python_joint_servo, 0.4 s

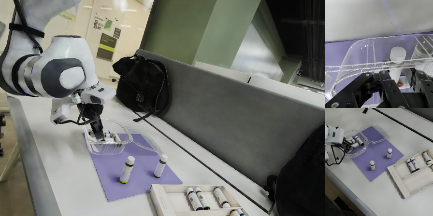R joints 53 41 -22 -152 10 212 46, 443 151 27, 47 -5 -88, 28 96 9, 30. Camera 127 -320 345, 76 61 -24, 65 -68 34
arm.servo_j([0.924, 0.716, -0.378, -2.646, 0.176, 3.702, 0.805])
arm.gripper.move(0.030)

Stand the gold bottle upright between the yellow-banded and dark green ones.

arm.servo_j([0.920, 0.721, -0.378, -2.640, 0.167, 3.700, 0.809])
arm.gripper.move(0.029)
